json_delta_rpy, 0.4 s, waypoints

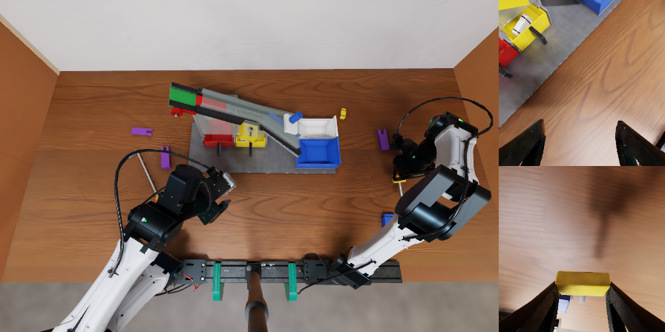R 288 -469 85, -20 0 -98, 15 -99 -3, 39. L 204 93 200, 39 -47 -79, -78 -63 0, 58. Camera 49 9 891, 32 1 -95, 0 -100 -1

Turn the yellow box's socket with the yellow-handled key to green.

{"right": {"position": {"x": -25.3, "y": -47.9, "z": -31.7}, "rotation": {"roll": -3.1, "pitch": 12.6, "yaw": 3.6}, "grip": 0.00}, "left": {"rotation": {"roll": 0.0, "pitch": 0.1, "yaw": -0.1}, "grip": 0.61}}
